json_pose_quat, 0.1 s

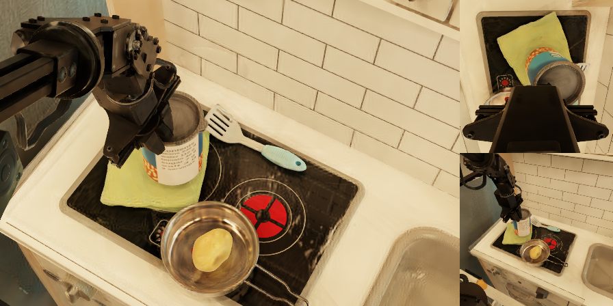R 275 79 118, 17 1 -99, 99 1 17, 7. Camera 21 -169 651, 44 28 -85, 54 -84 0
{"arm": {"position": [0.275, 0.079, 0.118], "rotation": [0.058, 0.700, 0.709, 0.062], "gripper": 0.007}}

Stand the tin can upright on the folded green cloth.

{"arm": {"position": [0.266, 0.098, 0.107], "rotation": [0.057, 0.693, 0.716, 0.063], "gripper": 0.000}}
